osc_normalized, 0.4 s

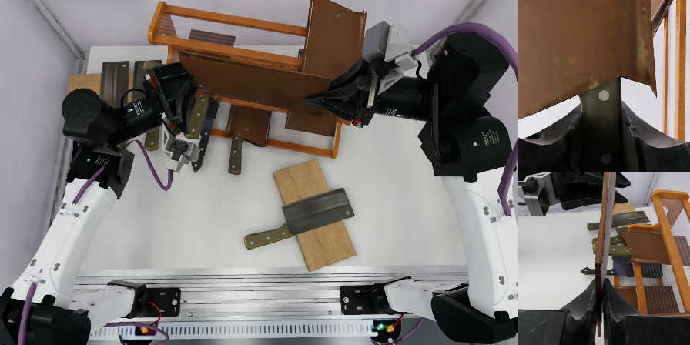R 328 -79 439, 24 97 -10, 97 -23 8, 5. L 403 114 396, 40 -91 9, 8 -6 -100, 29. Camera 56 15 885, 31 -2 -95, -1 -100 1

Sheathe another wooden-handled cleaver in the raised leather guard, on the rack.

[0.000, -0.003, 0.003, 0.001, -0.001, -0.001, 1.00, 0.002, 0.005, 0.002, 0.000, -0.005, -0.001, 1.00]
